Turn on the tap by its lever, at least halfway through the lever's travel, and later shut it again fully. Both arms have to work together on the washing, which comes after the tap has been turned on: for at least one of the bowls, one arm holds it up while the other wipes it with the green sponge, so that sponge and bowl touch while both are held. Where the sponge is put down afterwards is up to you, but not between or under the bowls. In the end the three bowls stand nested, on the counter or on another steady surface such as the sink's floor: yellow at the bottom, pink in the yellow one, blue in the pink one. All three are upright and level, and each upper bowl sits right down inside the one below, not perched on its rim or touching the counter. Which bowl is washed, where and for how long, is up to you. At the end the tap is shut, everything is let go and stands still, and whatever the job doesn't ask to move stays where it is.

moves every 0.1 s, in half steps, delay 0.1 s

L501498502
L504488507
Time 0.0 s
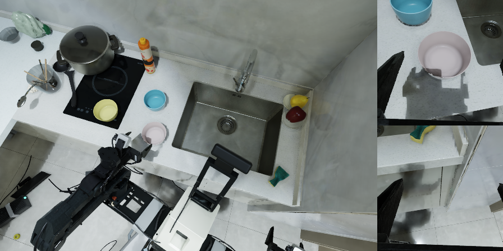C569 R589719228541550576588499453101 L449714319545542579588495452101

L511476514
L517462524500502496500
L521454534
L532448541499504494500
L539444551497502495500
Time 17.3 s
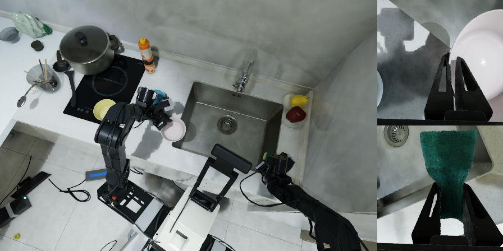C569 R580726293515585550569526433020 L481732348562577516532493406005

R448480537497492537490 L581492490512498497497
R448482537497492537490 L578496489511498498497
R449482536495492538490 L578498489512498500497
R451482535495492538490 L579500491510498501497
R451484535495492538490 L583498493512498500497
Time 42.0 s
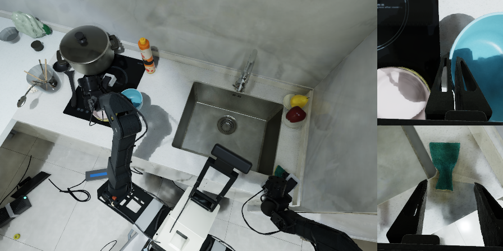C569 R593727276551571549569501428049 L418719373529575559593493464004

L456494485
L459494490499496498497
L461494486
L458492486499498498497
L473500491
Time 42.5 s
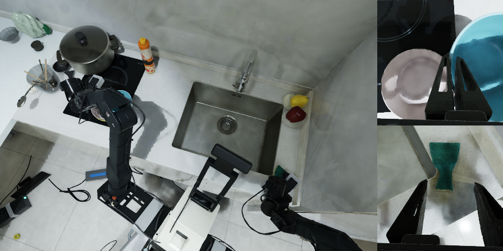C569 R593727276551571549569501428049 L409717369529576559593494463004

L477500493
L479498492
L477496493499500498497
L480498494
L482500494
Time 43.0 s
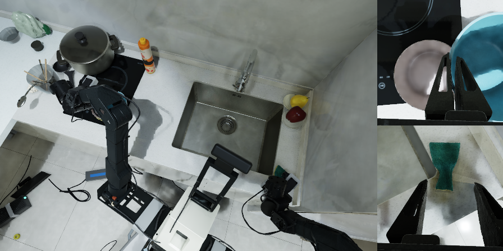C569 R593727276551571549569501428049 L404715368529576558592494462004

L482500494
L484500493
L485500495
L492502498
L496502500
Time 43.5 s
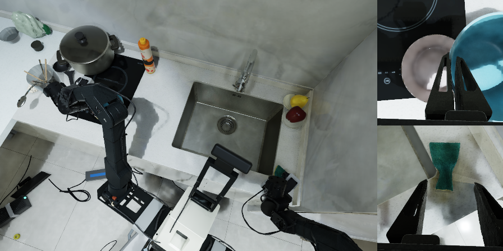C569 R593727276551571549569501428049 L401715366529576558592493462004

hold
hold
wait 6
L488502503
L475504506
L454510512
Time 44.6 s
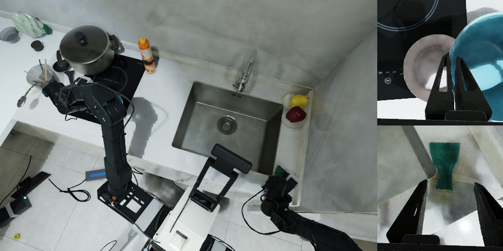C569 R593727276551571549569501428049 L399715367530576558592493462004

L442514517498500497497
L441522515
L446528512
L462534507
L471538506
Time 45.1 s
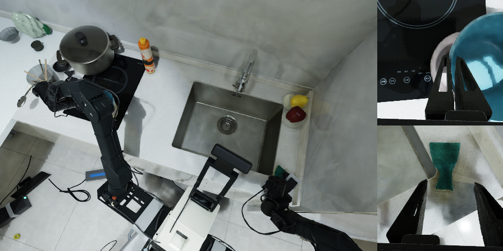C569 R593727276551571549569501428049 L388718370531576558592491462004

L486540504
L497540499
L503534498
L503522498
L503518498
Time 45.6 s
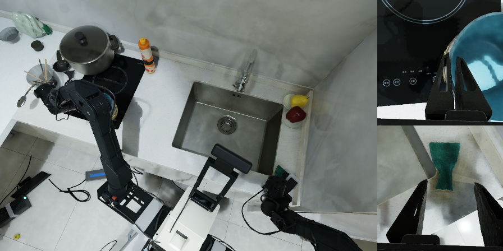C569 R593727276551571549569501428049 L385725371531575558592491462004

L502518499
L503520501
L504522500
L503522498
L503518498
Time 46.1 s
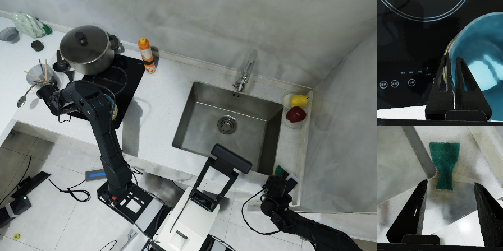C569 R593727276551571549569501428049 L385728371531575558592492462004

L502512499
L502508499
L502506499
L503504501
L503504501
L504504500
L502504499
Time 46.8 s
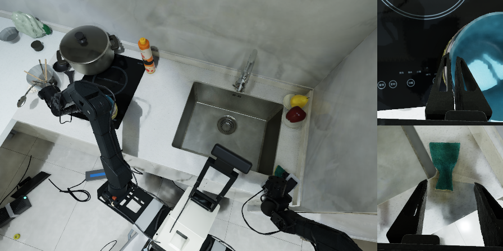C569 R593727276551571549569501428049 L385730371531575558592491462004

hold
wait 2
L502502499498500501521
L502502499498500501521
L500498500500500500515
L498498501
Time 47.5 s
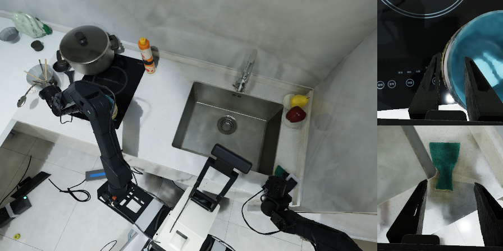C569 R593727276551571549569501428049 L385731371531576557592491462024

hold
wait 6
L500482500
L500464500
L506450501
L517444504504500500500
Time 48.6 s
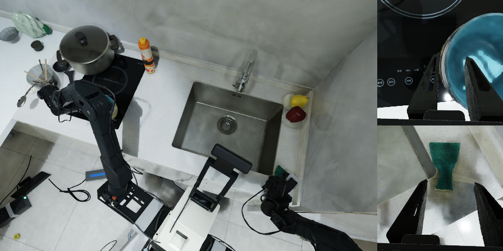C569 R593727276551571549569501428049 L386726370531576557592490463024

L541460505505502497485
L559476508505502497485
L574490506505502497484
L584494507506506499492
L588494505506506499500
